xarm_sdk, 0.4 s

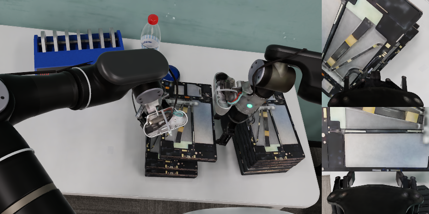R 403 -91 155, 2 19 -98, 100 -9 0, 70. L 436 80 150, 16 -24 -96, -50 82 -29, 0. Camera -4 206 932, 52 -15 -84, -7 -99 13
right.set_servo_cartesian([403.3, -90.8, 155.0, -180.0, -10.8, 84.7])
right.set_gripper_position(850)
left.set_servo_cartesian([435.8, 80.0, 149.6, -163.3, 0.8, -148.2])
left.set_gripper_position(0)

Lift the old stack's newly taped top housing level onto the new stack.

right.set_servo_cartesian([407.9, -172.9, 171.1, -180.9, -11.6, 87.6])
left.set_servo_cartesian([432.4, -19.7, 168.7, -156.9, 1.0, -147.1])
